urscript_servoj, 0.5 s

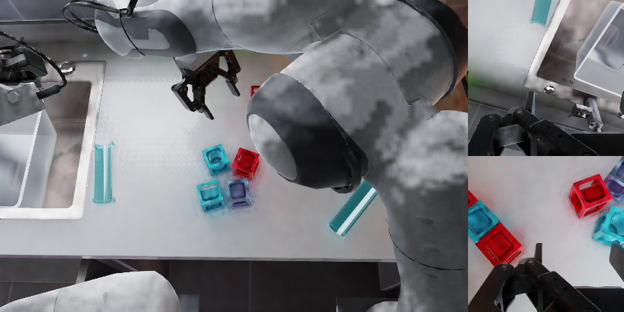R joints 32 38 6 -90 -8 95 -7, 438 88 102, -39 -38 -84, -73 69 3, 71. L joints 16 -44 10 -158 8 132 -4, 349 402 314, 27 11 -96, -39 92 0, 88. Camera -2 2 912, 37 7 -92, 2 -100 -7
servoj([0.5642, 0.6669, 0.1076, -1.5677, -0.1317, 1.6589, -0.1247]) # right
rq_move(49) # right
servoj([0.2729, -0.7672, 0.1781, -2.7623, 0.1365, 2.3044, -0.0704]) # left
rq_move(0) # left

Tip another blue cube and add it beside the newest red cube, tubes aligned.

servoj([0.5830, 1.0328, 0.0836, -1.0223, 0.0420, 1.2403, 0.1398]) # right
rq_move(50) # right
